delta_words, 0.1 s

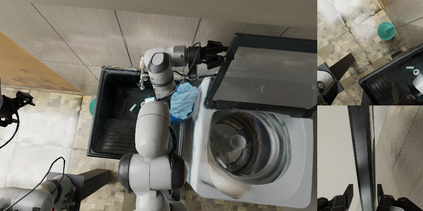R 287 717 373, 96 -26 -6, 13 27 95, 42. L -551 803 148, 1 100 0, 62 -1 79, 88. Camera 1749, 0 98 22, 100 0 0

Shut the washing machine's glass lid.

R down 2 away 6 tipnear 1 ccw 2 tipleft 1 close 40 L right 0 tipaway 0 open 1
